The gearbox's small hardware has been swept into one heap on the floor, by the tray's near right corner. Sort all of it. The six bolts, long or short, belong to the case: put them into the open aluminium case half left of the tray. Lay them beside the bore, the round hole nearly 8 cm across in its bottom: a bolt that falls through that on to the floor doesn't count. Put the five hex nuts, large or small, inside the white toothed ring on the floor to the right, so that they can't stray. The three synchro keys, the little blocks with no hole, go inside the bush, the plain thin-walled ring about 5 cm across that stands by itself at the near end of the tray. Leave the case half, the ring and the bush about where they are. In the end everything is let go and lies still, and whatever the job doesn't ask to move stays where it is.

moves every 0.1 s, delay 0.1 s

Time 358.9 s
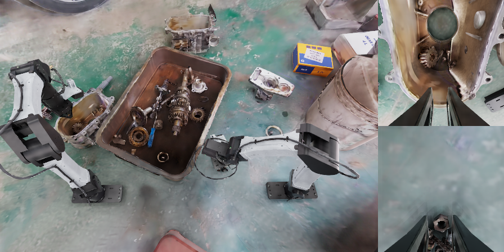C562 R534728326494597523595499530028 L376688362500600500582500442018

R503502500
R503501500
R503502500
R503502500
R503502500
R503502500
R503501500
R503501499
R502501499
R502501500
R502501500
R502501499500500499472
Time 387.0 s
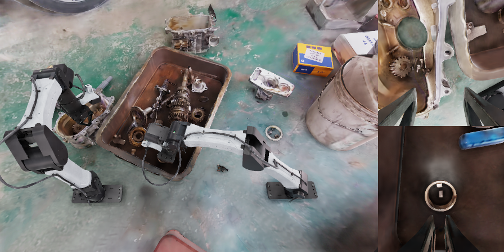C562 R476713328476597507526500596015 L396689355500600496580498440055

R535422504501501505500 L577497479503488496500
R546434510501502505500 L578498478503487495500
R564456516499502502500 L577498478503485495500
R578477524498503498500 L577497477502485495500
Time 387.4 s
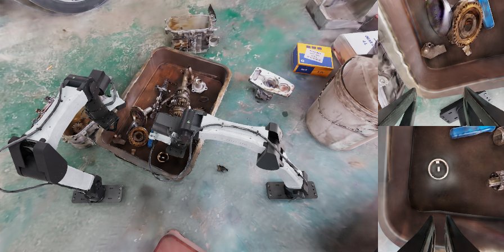C562 R488693327477597507528500596015 L423689349502600498581497441055

R582491527498503497500 L577497477502484495500
R581495524498501498500 L577497478501484495500
R580494521497500498500 L579497481501484495500
R579493520497499499500 L580497483501485495500
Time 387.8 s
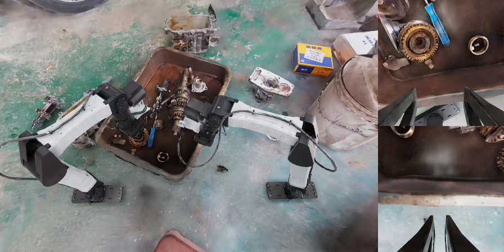C562 R515692336484599506535500594015 L449689340504600500584496445055

R579495520498499499500 L581496483501485494500
R580497518498499498500 L581495483501486494500
R580498517498498498500 L581495482501486494500
R580499517497498498500 L581496481501487495500
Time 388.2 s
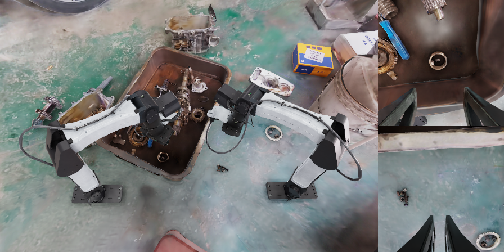C562 R542692345490599504541500591015 L475690333507600500587494451055

R580500517497497497500 L581499481501488495500
R579501516498496497500 L580501481500489495500
R577501515499495497500 L575512481500490496500
R576501514499495497500 L573521482501491496500
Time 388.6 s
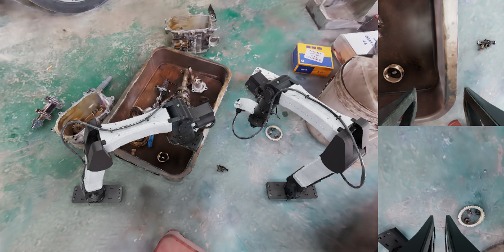C562 R569694354495600501547501588015 L504691327512599501590489457055

R568501512499494497500 L564534483501492497500
R561501509499494497500 L557543486502493498500
R549501506499494497500 L547544491502494497500
R541502505499494497500 L540542494503496497500
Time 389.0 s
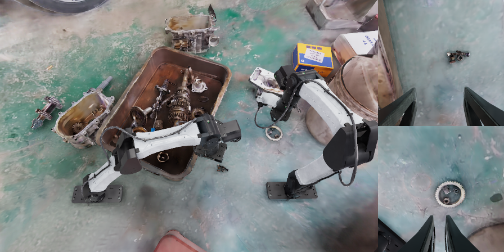C562 R591694360498600501549501587015 L524704320514599500591488462055

R529502503498495498500 L527535498502497498500
R521501502498496498500 L521529501502498499500
R512499501499496499500 L514520503502498499500
R508497501500497500500 L512513503502498499500
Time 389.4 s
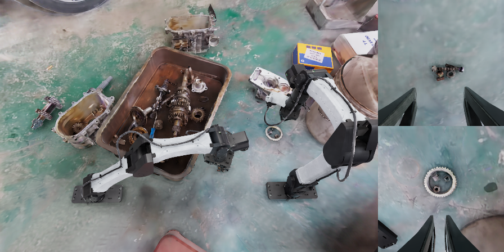C562 R600696361501600499547501588015 L532717319513599500592488463055

R505496501 L509506502503499498500
R505496501 L508502502503499498500
R504496501 L506501502503499498500
R504496501 L504501501
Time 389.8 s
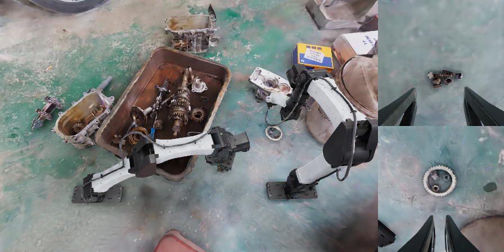C562 R600696361501600498545501589015 L533719319514599501592488464055

R503496502 L504501501
R502497502 L502502501
R501498502 L502502501
L500502501
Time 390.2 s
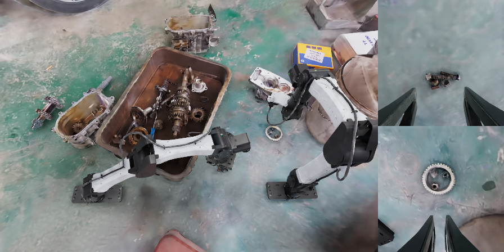C562 R601695361501600499545501589015 L534719319515599502592487464055

L499502501
hold
hold
hold
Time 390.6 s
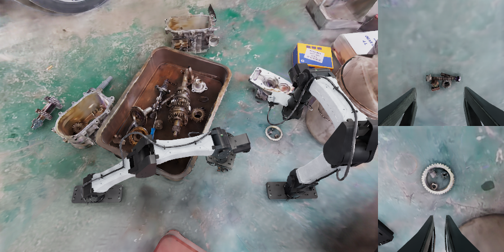C562 R601695361501600499545501590015 L534719319515599503593488464055

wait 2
L501507500500501501492
L501513501500501502492
L502520501
L503524501500501503500
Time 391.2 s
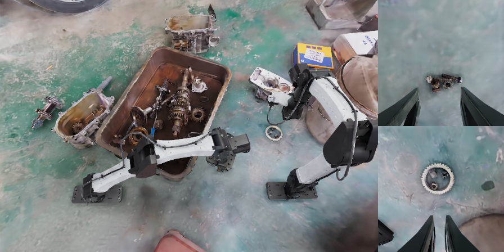C562 R601695361501600499545501590015 L534721319514599503593488464048

L502521501
L502517501
L504507501
L505500502
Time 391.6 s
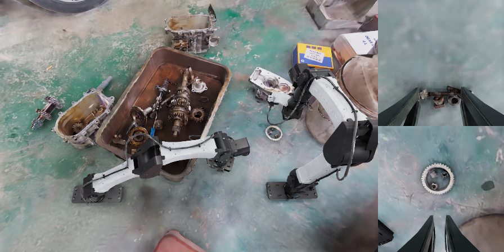C562 R601695361501600499545501590015 L534728319510599503593492465048

L504499501
L503499501
L503499501
L503499501
L503499501
L503500501
L503499501
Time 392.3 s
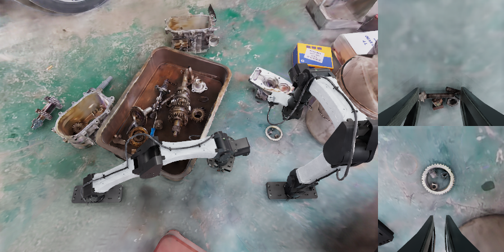C562 R601695361501600499545501590015 L534728320511599503593491465048

L502499501
hold
hold
hold
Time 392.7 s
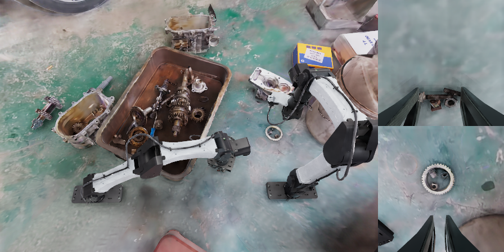C562 R601695361500600499545501590015 L535728320511599503593490464048

L500500500500500500460
L500500500500500500460
L500500500500500500464
L500500500500500500464
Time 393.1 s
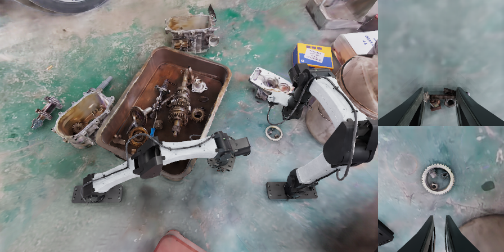C562 R601695361500600499545501590015 L535728320512599503593490464038

L500500500500500500464
hold
L502487501500500497490
L504475501501500495490
L507461501501500491490
L509446502502500488490
L502438504502500488490
L494434505502500490490
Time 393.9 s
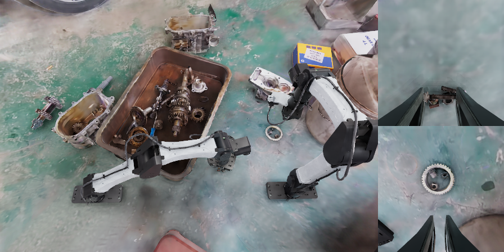C562 R601695361500600499545501590015 L536725320514599504592488464038

L475436508501500494490
L459442511500500499490
L442442517499500502490
L435438521499500502490
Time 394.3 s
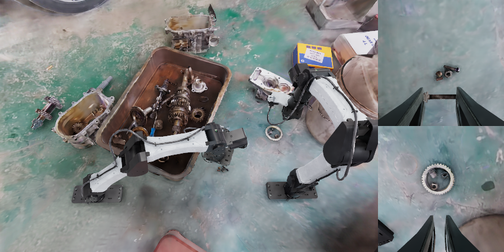C562 R601695361500600499545501590015 L529709321518598505592485463038

L428442522499501500490
L425450520499503499490
L420465519498504500490
L417477517498506501490
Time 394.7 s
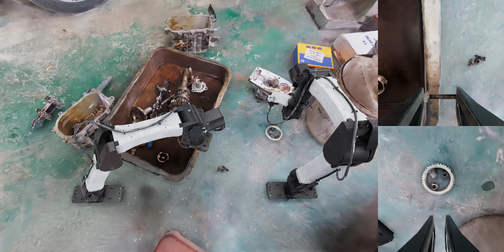C562 R601695361500600499545501590015 L507694330514599506593489464038

L415487516498507502490
L417490516498508501490
L418491515499508501490
L418492514499509500490
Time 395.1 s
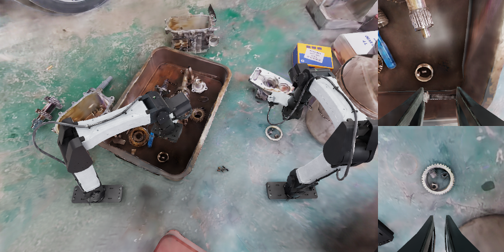C562 R601695361500600499545501590015 L479691338510599504592493462038

L418493513499510501490
L418494512498510501490
L419496511498511501490
L420497511498511501490
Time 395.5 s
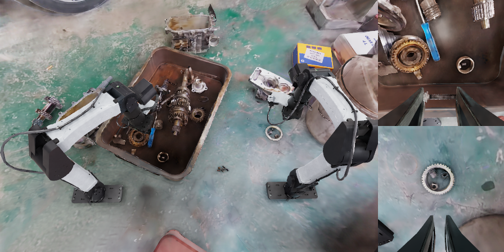C562 R601695361500600499545501590015 L451689346507600504591495460038

L422498510498512501490
L423498509499513500490
L423499508499514500490
L424498508499514501490
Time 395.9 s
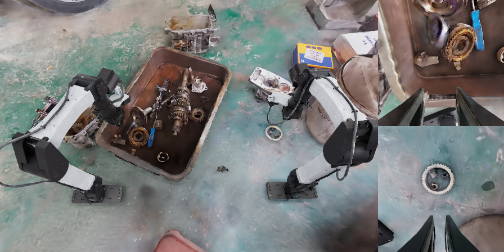C562 R601695361500600499545501590015 L423689353504600502590498457038

L425498509499515501490
L426497514499514502490
L431498515499514502490
L436499513499513502490
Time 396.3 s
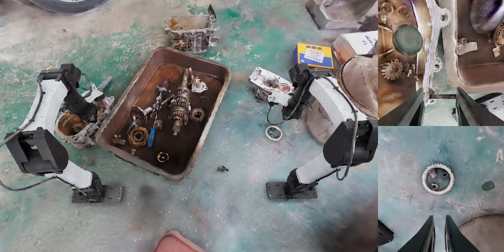C562 R601695361500600499545501590015 L396689358502600500588498452038

L450508507496511500490
L460516502493510499490
L478532493487508497490
L489543487484505496490
